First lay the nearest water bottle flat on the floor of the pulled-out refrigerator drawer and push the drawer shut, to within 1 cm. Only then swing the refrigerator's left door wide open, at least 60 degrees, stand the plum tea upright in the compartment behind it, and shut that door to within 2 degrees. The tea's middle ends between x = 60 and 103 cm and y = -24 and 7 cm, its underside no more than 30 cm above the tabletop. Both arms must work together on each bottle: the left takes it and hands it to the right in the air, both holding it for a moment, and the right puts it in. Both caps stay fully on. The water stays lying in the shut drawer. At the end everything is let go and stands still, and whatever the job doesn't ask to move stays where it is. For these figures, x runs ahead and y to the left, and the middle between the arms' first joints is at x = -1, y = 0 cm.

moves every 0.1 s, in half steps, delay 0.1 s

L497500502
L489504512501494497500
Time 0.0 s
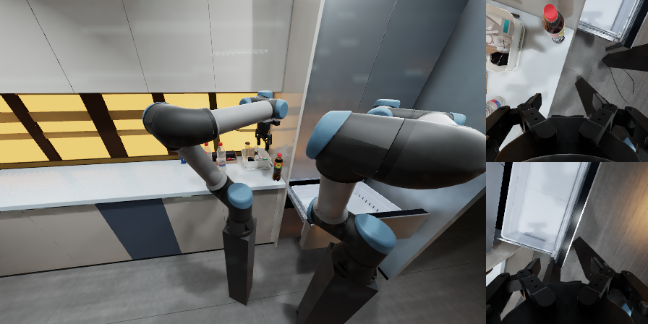C528 R645590406500600498542498409085 L529585453503600500541499409085

L475508524502486492500
L460514537501478487500
L442518546503474486500
L426522554503468483500
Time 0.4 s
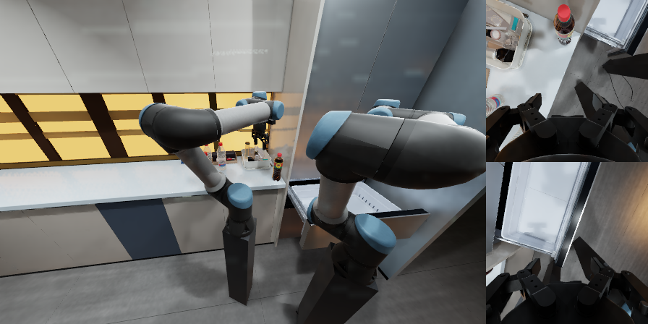C528 R645590406500600498542498409085 L523586459509600503551497414085

L406524558507464481500
L389524557510460479500
L372522554514458481500
L360522546516456480500
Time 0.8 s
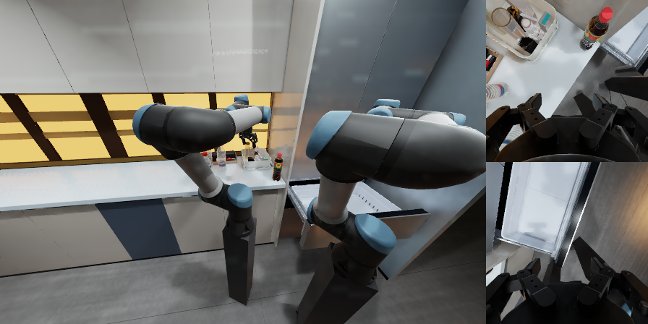C528 R645590406500600498542498409085 L507589469519598511568495427085

L346522536518456483500
L339520521521456484500
L334516507523456487500
L335514490522458490500
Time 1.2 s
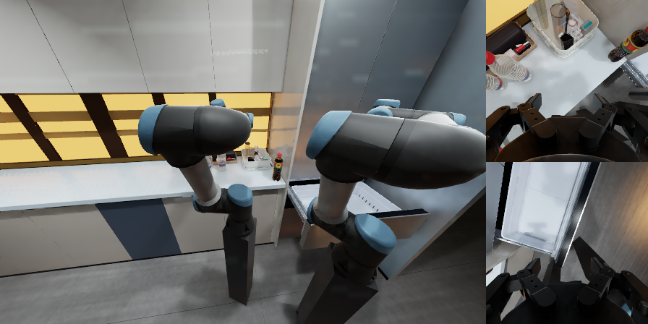C528 R645590406500600498542498409085 L475592475524592533587495450085

L340512477522460493500
L353510463521464496500
L369510458519468497500
L387508453516472499500
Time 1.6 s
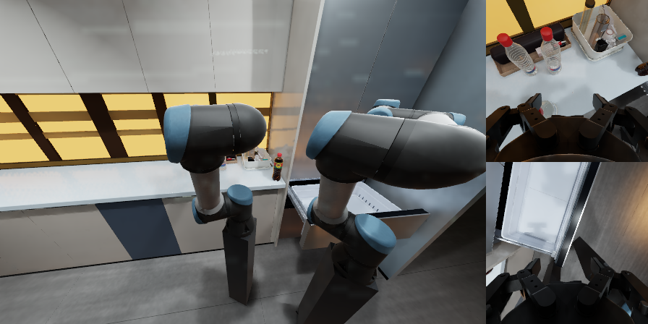C528 R645590406500600498542498409085 L448592470517585550596498472085

L411508456513478501500
L434506462510482501500
L462508475506490501500
L484508487
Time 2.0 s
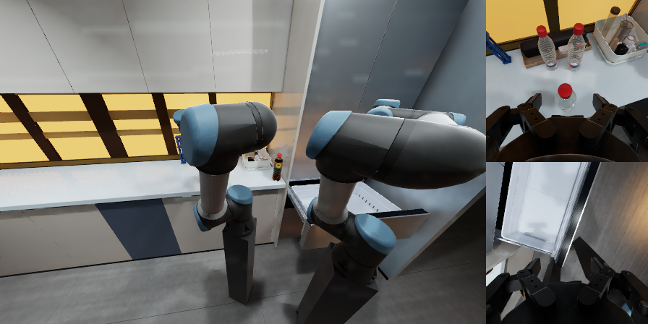C528 R645590406500600498542498409085 L435592465510581558598500483085

L498508494
L501506497
L501506497
L501504497
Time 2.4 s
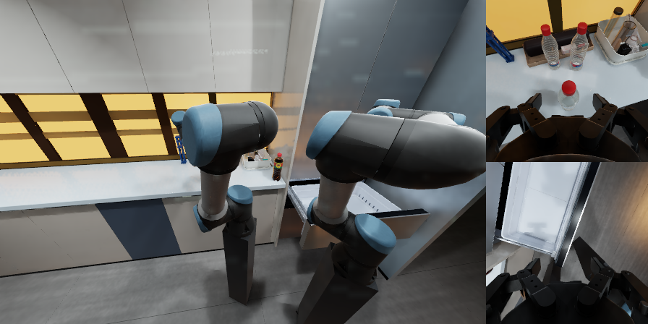C528 R645590406500600498542498409085 L434593464509581558599501484085

L502504499
L502504499
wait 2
L501514502503500498500
L502524506506502498500
L502532511508502497500
L502532511508502497500
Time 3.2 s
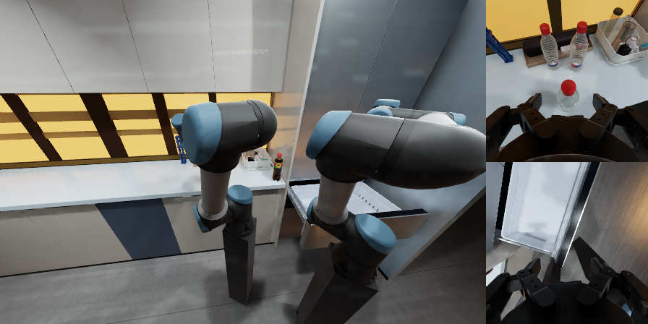C528 R645590406500600498542498409085 L434596464510579560599500483085

L502532511508502497500
L504532509509502499500
L504532509509502499500
L503528508508502497500
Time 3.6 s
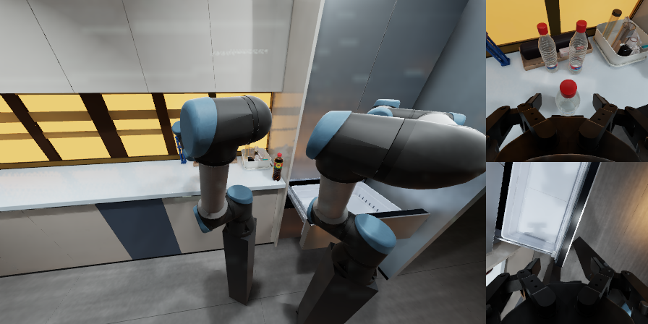C528 R645590406500600498542498409085 L434601466512576564598500482085

L501526509508502497500
L501528509508502497500
L504532509509500499500
L504532509508502497500
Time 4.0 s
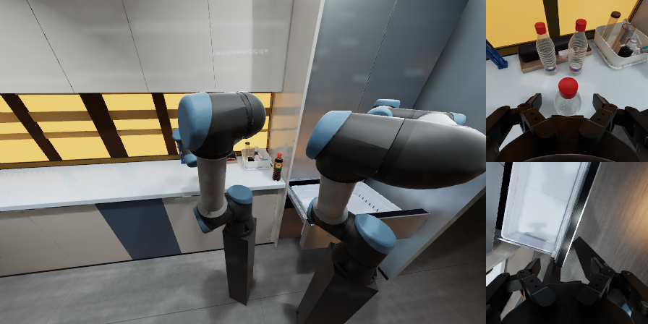C528 R645590406500600498542498409085 L435606468513572568598500481085

L504532509509502499500
L502532511509502496500
L504534509511502498500
L503528508508502497500
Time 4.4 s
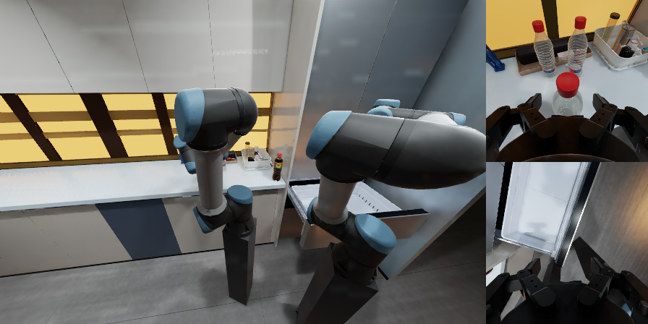C528 R645590406500600498542498409085 L435612470515568572598500480085

L503528508506502498500
L501528509506500498500
L502532511508502497500
L504532509508502497500
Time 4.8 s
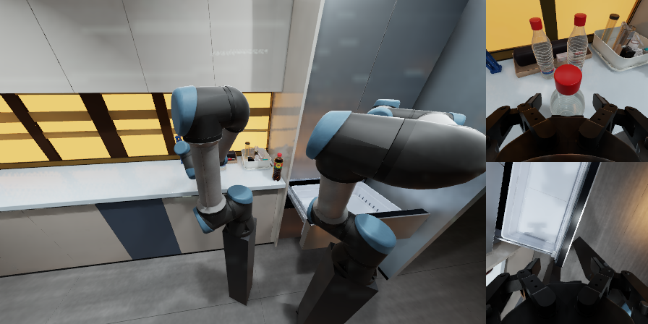C528 R645590406500600498542498409085 L436618472516564575598500479085

L504532509509502496500
L503532508509502499500
L503532508509502499500
L503526508506502498500
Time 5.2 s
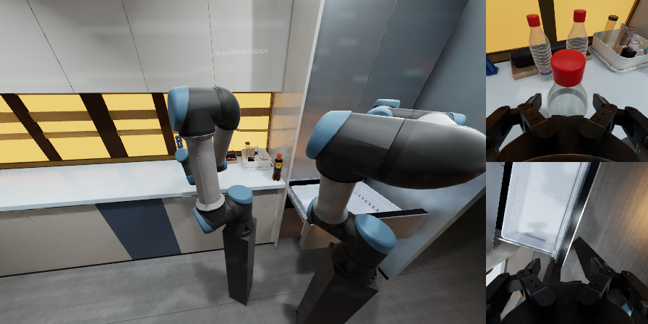C528 R645590406500600498542498409085 L436622473518559578597500477085

L501516504
L501506502
L500500500500500500460
L500500500500500500460
